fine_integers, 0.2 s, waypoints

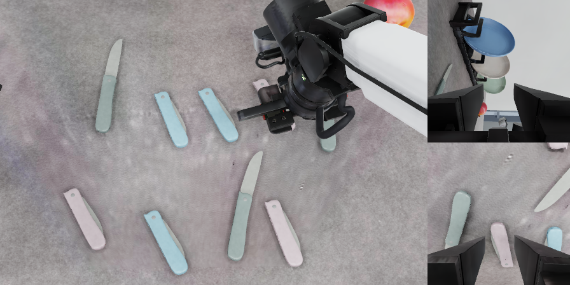R 344 -137 42, 17 5 -98, -28 96 0, 34. L 343 238 140, 85 -52 -1, 2 1 100, 35. Camera 2 -15 723, 41 -2 -91, -1 -100 2
34415,-13746,4231,-4145,29342,318,3371,34262,23790,13963,14207,8150,7775,3479

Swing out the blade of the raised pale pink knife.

34193,-13838,2825,-4178,29411,193,3516,34254,23792,13969,14201,8157,7764,3530
